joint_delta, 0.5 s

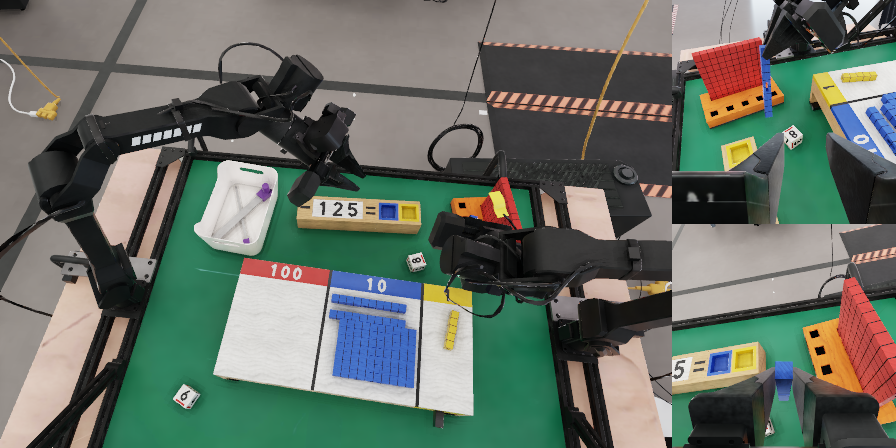R joints -4 79 57 -55 49 -94, 154 -211 179, 77 9 -63, -4 -98 -19, 13. L joints 37 103 89 -29 45 34, 181 11 246, -26 -83 -49, -95 30 0, 25. Camera -198 21 824, 45 3 -89, 9 -100 2

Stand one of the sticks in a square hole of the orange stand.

R500529447515604312487 L500500500500500500501
